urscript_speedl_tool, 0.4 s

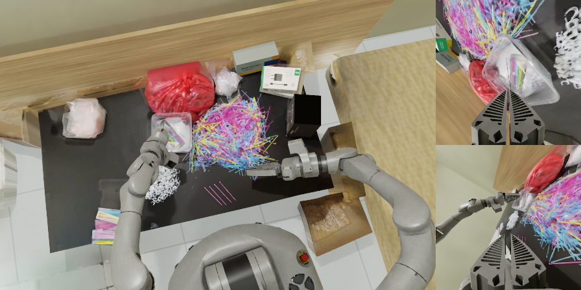R 124 1265 207, -96 29 -6, 22 84 50, 12. L -207 1340 396, 6 74 67, -66 54 -53, 2. Camera 1416, 0 97 23, 100 0 0

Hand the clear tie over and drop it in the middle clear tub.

speedl(in_tool([0.000, 0.000, 0.000, 0.00, 0.00, 0.00]), a=5) # right
rq_move(225) # right
speedl(in_tool([0.001, 0.000, 0.000, 0.01, 0.00, 0.02]), a=5) # left
rq_move(203) # left
